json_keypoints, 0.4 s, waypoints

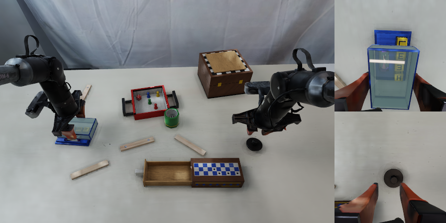R 307 -289 88, 24 -4 -97, -7 -100 2, 31. L 370 253 55, 0 -1 -100, 99 -12 0, 68. Camera -75 -37 592, 68 0 -73, -3 -100 -3
{"right": {"points": [278.2, -284.8, 204.3, 309.2, -263.6, 87.5, 305.6, -314.6, 88.5]}, "left": {"points": [370.2, 253.7, 175.2, 414.0, 247.4, 55.2, 326.6, 257.6, 55.1]}}

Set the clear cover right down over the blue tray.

{"right": {"points": [269.4, -294.8, 200.2, 301.6, -273.0, 83.8, 297.0, -324.8, 84.4]}, "left": {"points": [370.4, 253.7, 175.4, 393.7, 249.8, 55.5, 347.3, 255.2, 55.4]}}
